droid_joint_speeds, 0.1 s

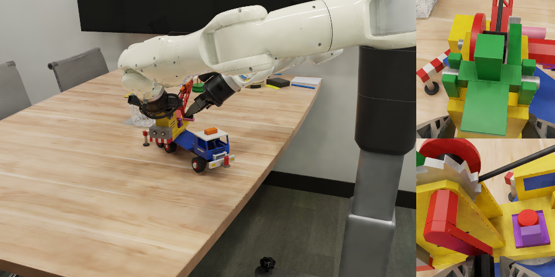R joints -41 -53 17 -104 98 9 -56, 519 -31 124, 74 22 -63, 7 -96 -26, 12. L joints 10 -62 10 -51 -56 10 -52, 575 43 137, 14 -69 -71, -98 -20 -1, 41. Camera 47 1043 529, 33 -86 -38, -93 -36 -1

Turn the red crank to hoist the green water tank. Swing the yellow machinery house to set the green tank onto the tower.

[-0.14, -0.09, 0.14, 0.03, -0.12, 0.10, -0.04, 1.00, 0.00, 0.00, 0.00, 0.00, 0.00, 0.00, 0.00, 0.68]
